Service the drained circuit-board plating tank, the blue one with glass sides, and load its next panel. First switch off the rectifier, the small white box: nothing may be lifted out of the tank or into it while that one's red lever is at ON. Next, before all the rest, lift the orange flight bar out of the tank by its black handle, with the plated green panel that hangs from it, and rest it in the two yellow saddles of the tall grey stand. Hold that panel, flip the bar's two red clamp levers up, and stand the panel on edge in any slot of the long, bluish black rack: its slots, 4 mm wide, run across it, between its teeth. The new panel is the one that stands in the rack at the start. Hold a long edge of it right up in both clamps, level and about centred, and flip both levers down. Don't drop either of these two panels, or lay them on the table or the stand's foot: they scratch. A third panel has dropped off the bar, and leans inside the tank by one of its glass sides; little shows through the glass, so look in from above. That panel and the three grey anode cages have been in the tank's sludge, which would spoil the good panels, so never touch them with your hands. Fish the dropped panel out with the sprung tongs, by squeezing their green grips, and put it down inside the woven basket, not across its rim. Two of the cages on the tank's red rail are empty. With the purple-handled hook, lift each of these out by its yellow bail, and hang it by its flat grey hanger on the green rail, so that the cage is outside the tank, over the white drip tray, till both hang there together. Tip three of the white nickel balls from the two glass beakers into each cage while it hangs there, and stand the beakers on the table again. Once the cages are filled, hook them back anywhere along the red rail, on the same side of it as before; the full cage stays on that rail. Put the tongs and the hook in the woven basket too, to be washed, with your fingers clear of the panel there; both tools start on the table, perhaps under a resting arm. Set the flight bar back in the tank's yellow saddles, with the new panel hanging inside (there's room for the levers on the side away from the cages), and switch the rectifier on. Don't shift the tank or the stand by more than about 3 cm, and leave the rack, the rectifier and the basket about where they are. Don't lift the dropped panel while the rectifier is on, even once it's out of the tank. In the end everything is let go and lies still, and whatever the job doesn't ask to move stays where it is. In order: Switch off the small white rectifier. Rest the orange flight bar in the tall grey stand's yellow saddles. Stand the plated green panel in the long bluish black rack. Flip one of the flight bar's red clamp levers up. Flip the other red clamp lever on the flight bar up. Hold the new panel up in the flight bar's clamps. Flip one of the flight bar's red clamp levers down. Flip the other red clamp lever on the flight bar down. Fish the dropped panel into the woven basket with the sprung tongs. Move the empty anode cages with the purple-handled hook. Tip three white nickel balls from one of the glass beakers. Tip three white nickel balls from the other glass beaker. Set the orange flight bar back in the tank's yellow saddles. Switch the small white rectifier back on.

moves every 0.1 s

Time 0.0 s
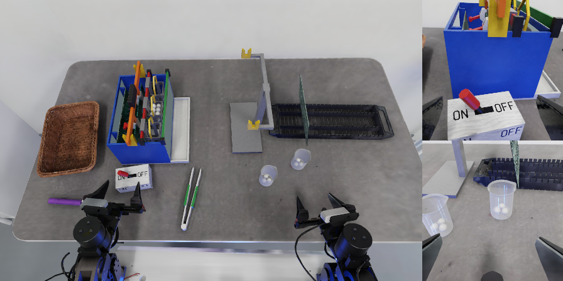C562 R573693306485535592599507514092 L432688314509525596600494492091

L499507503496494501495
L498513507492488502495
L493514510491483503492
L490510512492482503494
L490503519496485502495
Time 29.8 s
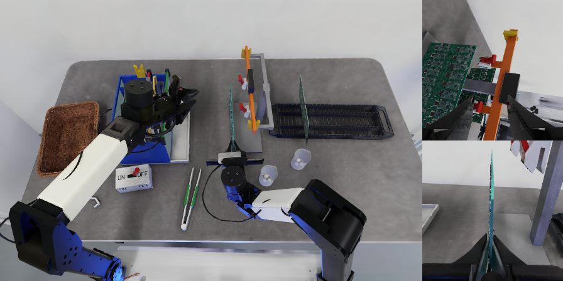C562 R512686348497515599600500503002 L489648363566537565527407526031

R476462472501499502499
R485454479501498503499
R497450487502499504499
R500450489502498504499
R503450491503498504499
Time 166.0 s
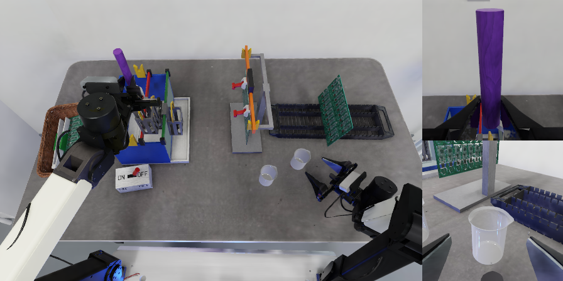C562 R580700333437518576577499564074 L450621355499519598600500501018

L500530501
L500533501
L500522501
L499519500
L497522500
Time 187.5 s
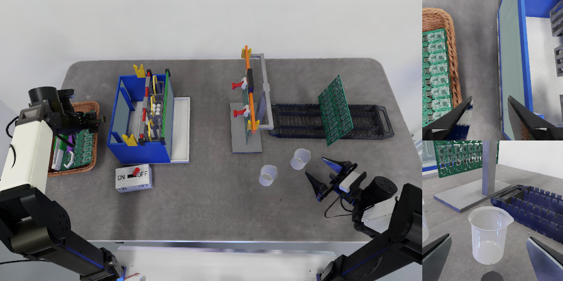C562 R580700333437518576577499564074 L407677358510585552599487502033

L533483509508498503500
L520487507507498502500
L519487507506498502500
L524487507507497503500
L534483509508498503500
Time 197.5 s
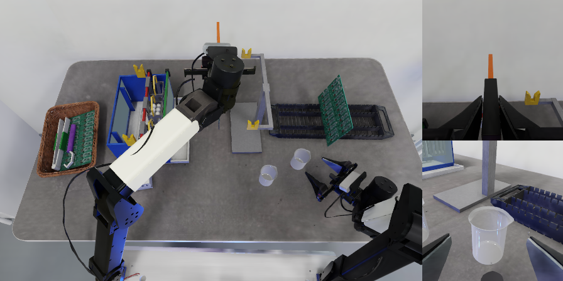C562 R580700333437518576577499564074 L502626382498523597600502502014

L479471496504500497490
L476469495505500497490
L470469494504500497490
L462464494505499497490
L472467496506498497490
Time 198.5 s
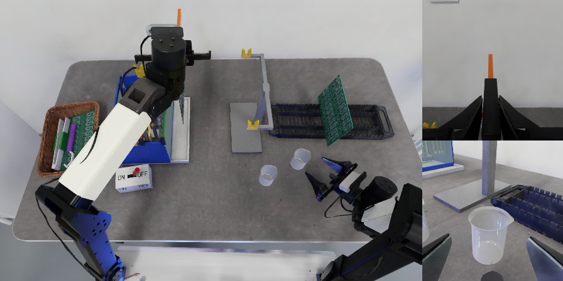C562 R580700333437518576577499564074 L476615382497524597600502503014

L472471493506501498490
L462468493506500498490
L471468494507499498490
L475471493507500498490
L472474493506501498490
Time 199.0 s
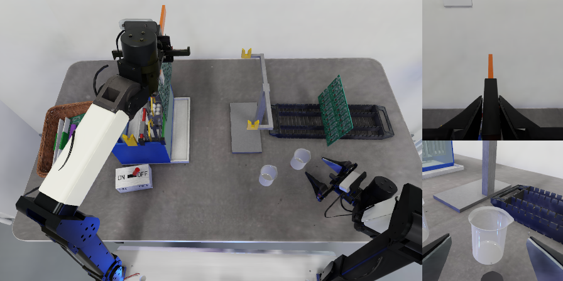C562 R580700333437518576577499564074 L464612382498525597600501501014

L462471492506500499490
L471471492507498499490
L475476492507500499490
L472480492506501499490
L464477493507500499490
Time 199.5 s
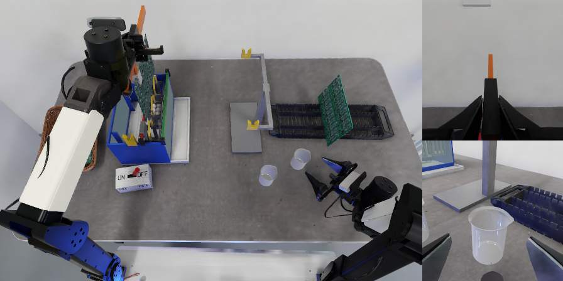C562 R580700333437518576577499564074 L448611381497526597600501503014

L473474493508499499490
L481476493508500499490
L484478493508502499490
L483478493508501500490
L484476494509499500490
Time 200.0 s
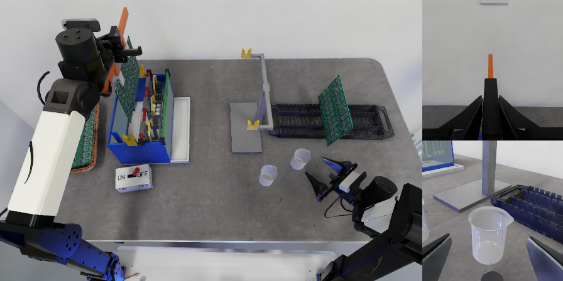C562 R580700333437518576577499564074 L438611381496526596600500504014

L488475494509500500490
L492475494508501500490
L493475494508501500490
L492476493508500500490
L492476493508500500490
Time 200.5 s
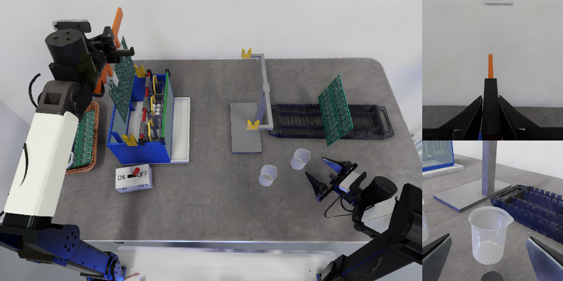C562 R580700333437518576577499564074 L434612381497526597600499503014

L492476494508500501490
L495475494509500501490
L499475494509500501490
L500474494509500500490
L500474495508500500490
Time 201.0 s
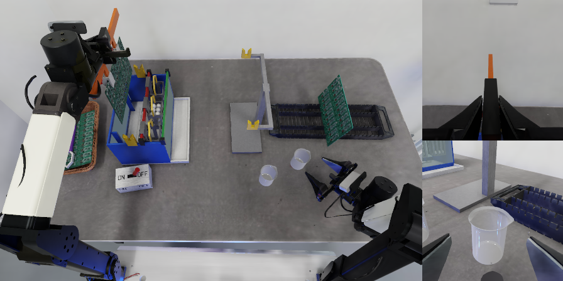C562 R580700333437518576577499564074 L432612381497526597600500504014

L500474495508500500490
L500474494508500500490
L500478495507500500490
L500486497505500500490
L500495500
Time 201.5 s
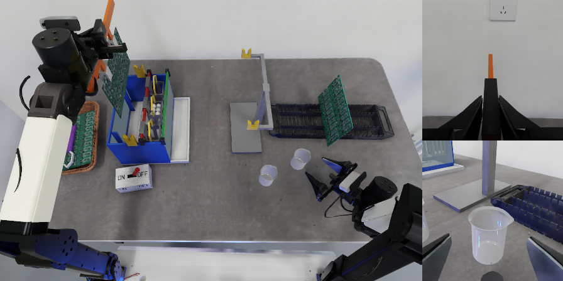C562 R580700333437518576577499564074 L432606379497519598600499503014

hold
hold
hold
L500516500
L500531499
L500538500499500501490
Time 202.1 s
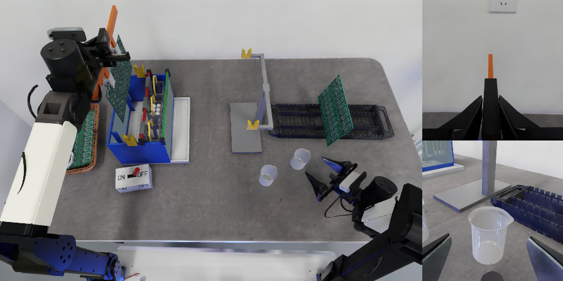C562 R580700333437518576577499564074 L432614379497520598600499503014

L500535500
L500531499
L500530499
L501531499
L502533499
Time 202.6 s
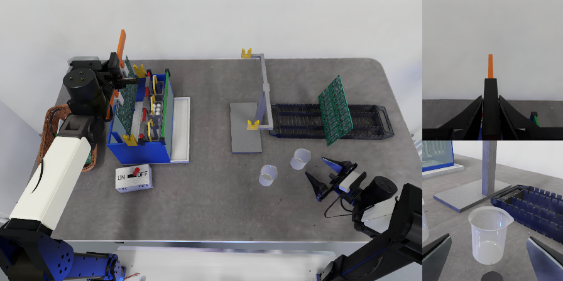C562 R580700333437518576577499564074 L432632379497521598600500503014

L502532500501499500490
L504532500
L504532501
L505534501
L503531501
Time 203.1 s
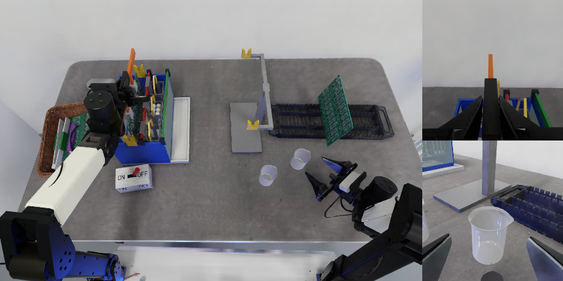C562 R580700333437518576577499564074 L434650378497521598600500503014

L502525501
L501520501
L501511501
L500509500
L499510500
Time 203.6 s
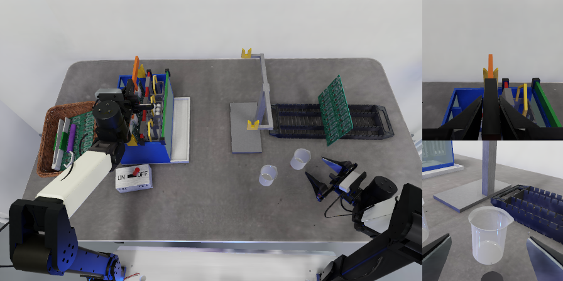C562 R580700333437518576577499564074 L435658378497520598600500503014

L499512500
L499511500
L499507500
L499507500
L499508500
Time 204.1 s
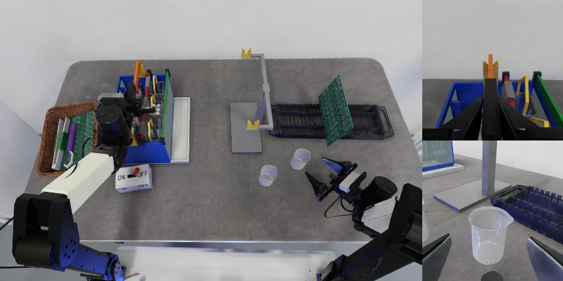C562 R580700333437518576577499564074 L435662378497520598600500503014

L499510500
L499507500
L499504499500499500514
L499502499500499500510
L499502499500500500507
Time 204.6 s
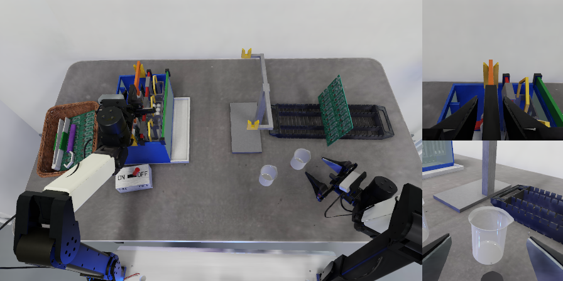C562 R580700333437518576577499564074 L435661379496516599600500504023

L499509499
L499511499496500500500
L499510498496500500500
L500508499
L500504499
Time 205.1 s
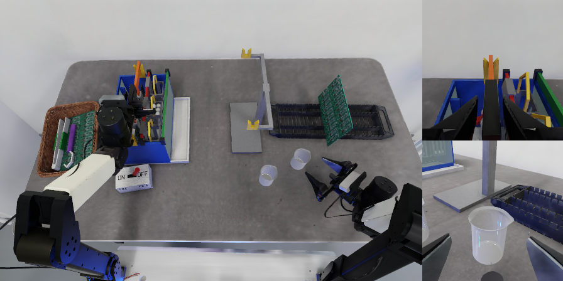C562 R580700333437518576577499564074 L435663378496519598600500504023

hold
hold
hold
hold
L501486493
L501472485
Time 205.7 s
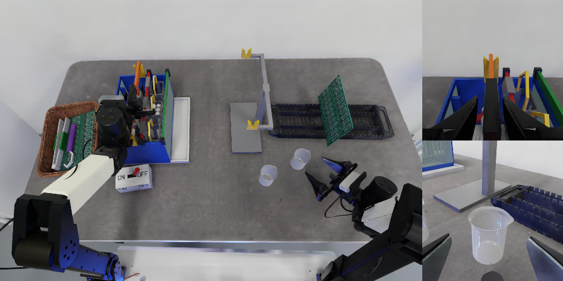C562 R580700333437518576577499564074 L435661376496520598600500504023

L501466474500499500512
L502470467499499500512
L502490464497498499522
L501507463495497499517
L501514464494497500509
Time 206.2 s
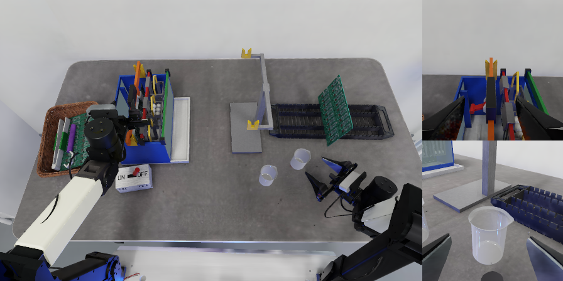C562 R580700333437518576577499564074 L436652362496521598600500504049

L500514465496497500514
L499516466496496499513
L499517467496496499507
L499520468496497499513
L499522469497497499512
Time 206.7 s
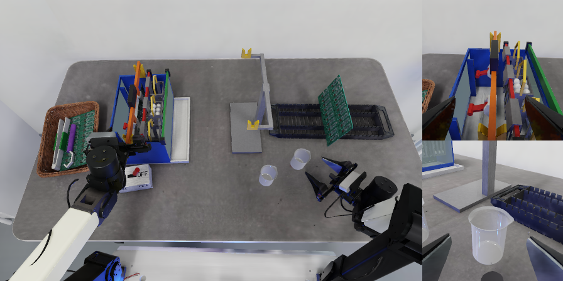C562 R580700333437518576577499564074 L436660345492528596600500508067

L499523470497497499507
L498523472497496499507
L498524473496496500506
L498525473496496500500
L497527475497497499500
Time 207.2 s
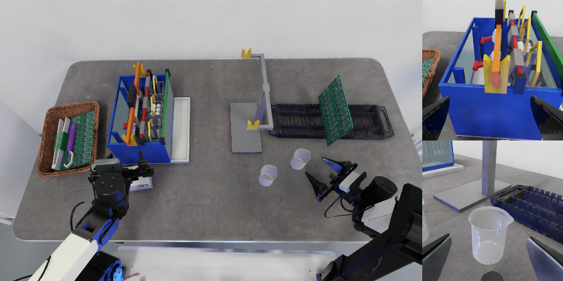C562 R580700333437518576577499564074 L436673331489534593599500511079

L496529478497497499500
L496529479497496499500
L495531487497496499500
L494534494498496499500
L495528499499497499500
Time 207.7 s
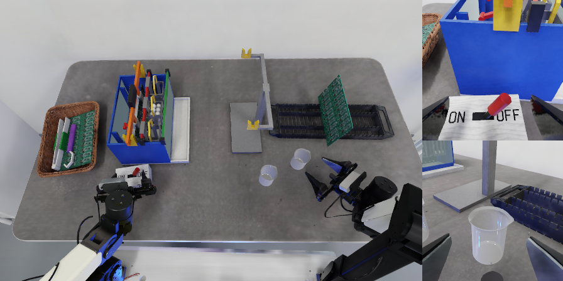C562 R580700333437518576577499564074 L434691323486542590599501515079

L493520512
L492516523503499499500
L487506518505501499500
L482495509506501499500
L478494501504501500500
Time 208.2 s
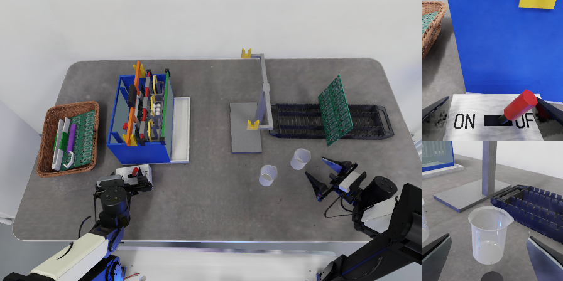C562 R580700333437518576577499564074 L428699327486542590599498517079

L474496497
L473497495
L473499495
L483500496
L493500498
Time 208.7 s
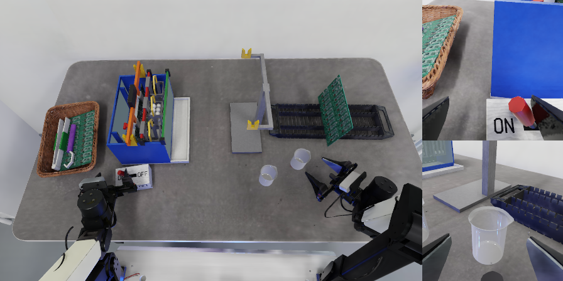C562 R580700333437518576577499564074 L418699326487541590599497516079

L499488496
L501477493
L504471488
L507473484
L508476477497499500500
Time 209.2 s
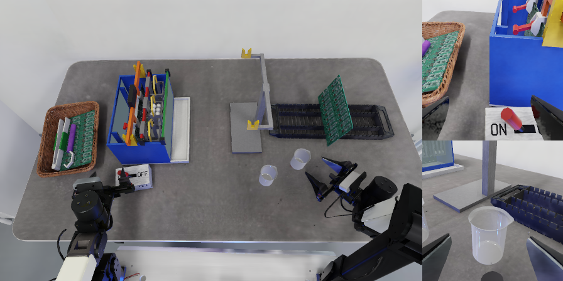C562 R580700333437518576577499564074 L420686322486539591599499516079

L508477472497499500500
L509478466
L510477463
L504487475
L497497489499497500500
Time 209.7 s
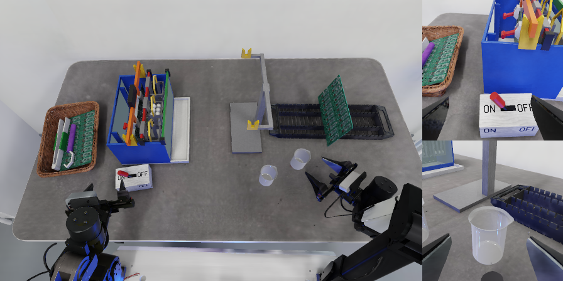C562 R580700333437518576577499564074 L425677309487541590599500515079

L497500497
L498497499
L498497500
L499497500
L499498500
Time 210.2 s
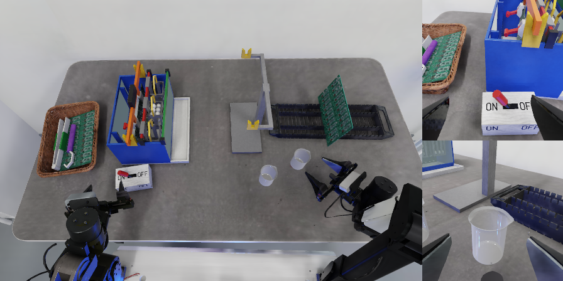C562 R580700333437518576577499564074 L424677309485541590599499516079

L499498500
hold
hold
hold
hold
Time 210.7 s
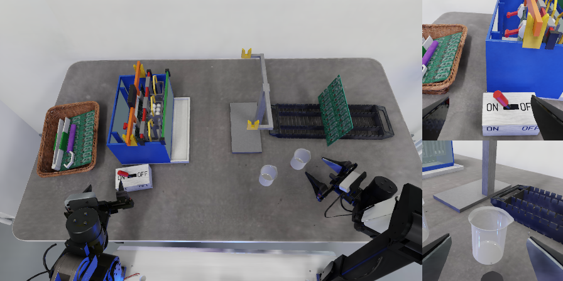C562 R580700333437518576577499564074 L424677309485541590599499517079

hold
hold
hold
hold
hold
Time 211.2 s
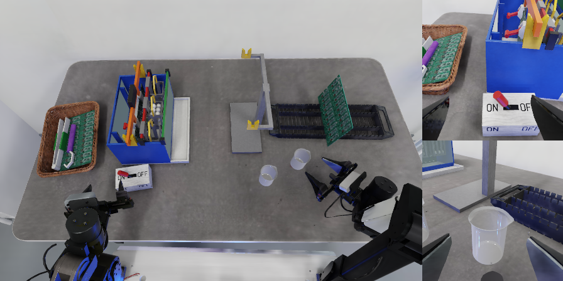C562 R580700333437518576577499564074 L424677309485541590599499517079

hold
hold
hold
hold
hold
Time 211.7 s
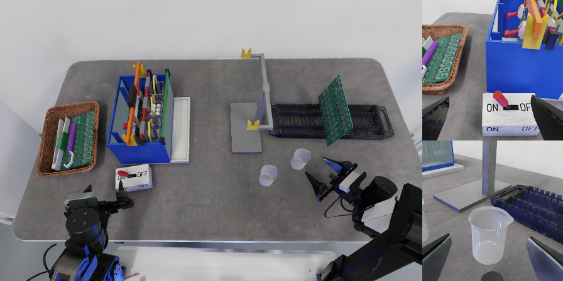C562 R580700333437518576577499564074 L424677309485541590599499517079

done
